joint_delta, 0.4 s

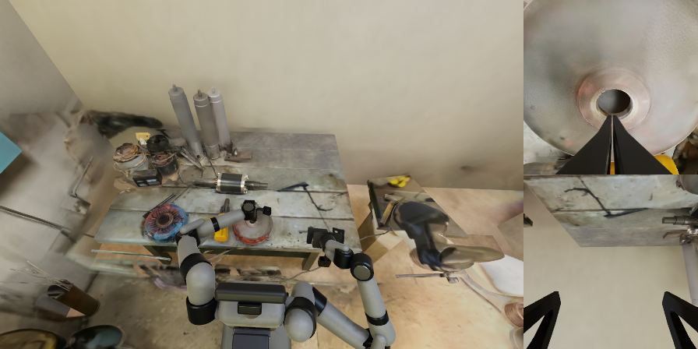R joints 52 72 127 -141 6 -67 -69, 278 -264 368, 79 -3 -62, 4 100 1, 89. L joints -50 25 -63 -100 -27 62 -80, 463 43 84, 0 0 -100, -100 -1 0, 1. Camera -118 -27 1218, 62 1 -79, 3 -100 1

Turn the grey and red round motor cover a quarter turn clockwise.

L505493498506500499506501
